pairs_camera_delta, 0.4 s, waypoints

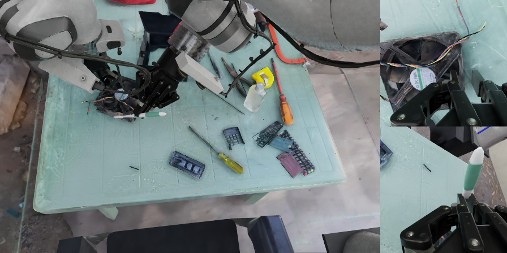R -119 -36 646, -60 77 22, -62 -28 -73, 11. L -251 -119 769, -8 42 90, -89 -43 12, 28. Camera 704, 7 -43 -90

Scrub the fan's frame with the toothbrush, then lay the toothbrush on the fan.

R: position x=+6 y=-1 z=-18 rotation rx=+0.6 ry=+0.6 rz=-0.6 grip=-11 | L: position x=+1 y=+1 z=-1 rotation rx=-0.5 ry=+0.0 rz=-0.1 grip=-1
